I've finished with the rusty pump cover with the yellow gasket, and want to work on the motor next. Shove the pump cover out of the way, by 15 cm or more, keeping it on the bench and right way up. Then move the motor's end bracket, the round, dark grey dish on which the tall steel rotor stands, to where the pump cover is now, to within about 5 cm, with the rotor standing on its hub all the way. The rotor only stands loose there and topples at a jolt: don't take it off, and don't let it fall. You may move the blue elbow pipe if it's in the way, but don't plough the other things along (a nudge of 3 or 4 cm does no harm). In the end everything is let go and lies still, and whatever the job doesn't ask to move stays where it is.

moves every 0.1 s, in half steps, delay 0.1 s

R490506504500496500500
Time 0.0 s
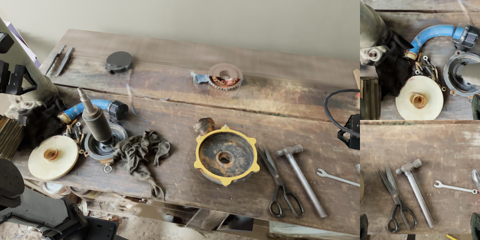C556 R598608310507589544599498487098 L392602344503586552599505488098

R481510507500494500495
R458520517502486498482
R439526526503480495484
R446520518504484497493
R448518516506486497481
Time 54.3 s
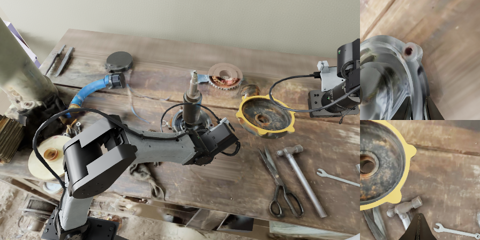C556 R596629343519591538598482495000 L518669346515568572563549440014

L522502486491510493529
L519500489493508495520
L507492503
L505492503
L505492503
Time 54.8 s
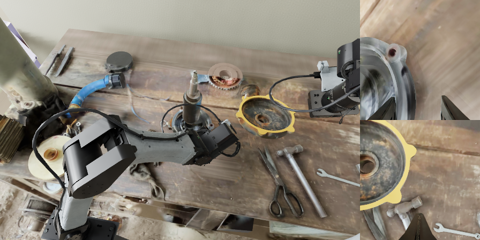C556 R596629343519591538598482495000 L520671344519571567561545435041

L501496506501500496500
L496500511501504496500
L490504514502504498500
L486506516502504500500
L484510517502504500500
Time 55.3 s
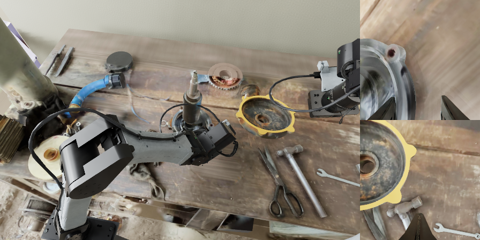C556 R596629343519591538598482495000 L520671344523571566559544432041

L484510517
L482510517500502502500
L482510517
L484506517
L486504516504496501500
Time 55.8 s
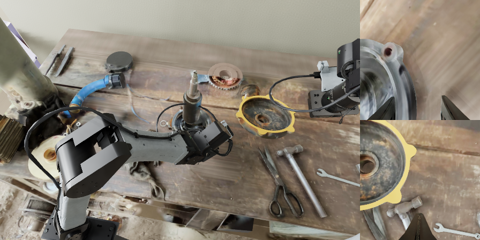C556 R596629343519591538598482495000 L519672344527572564555543428042

L486504516504494501500
L486504516504492501500
L486502516504492501500
L486502516504492501500
L486502516504492501500
L486502516504492501500
L486502516504492501500
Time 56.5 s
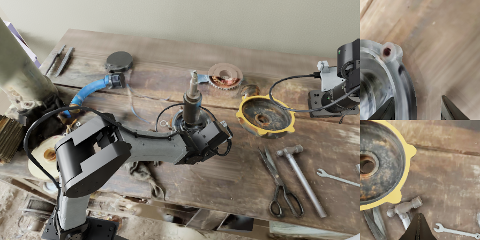C556 R596629343519591538598482495000 L519673344528572564554543428042

L486502514504492501500
L488502514504492501500
L488500514502492502500
L488500514504492501500
L488500514504492501500
L488500514502492502460
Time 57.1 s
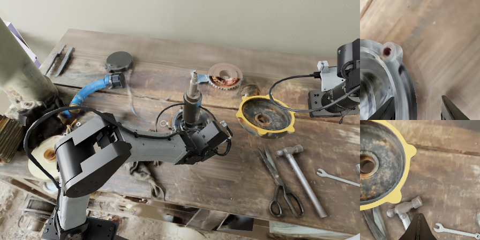C556 R596629343519591538598482495000 L519673345528572564554543428042

L488500514504492501460
L496508503500496500483
L496510501500494502483
L496510501500494502483
L517494491
L537476480
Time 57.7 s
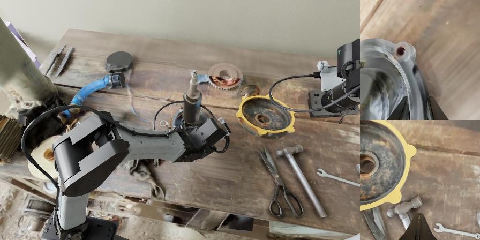C556 R596629343519591538598482495000 L517671347526571566556544430018

L553464476
L566454469505496495490
L568450467507498491490
L570446471511502490490
L576442470510504488490
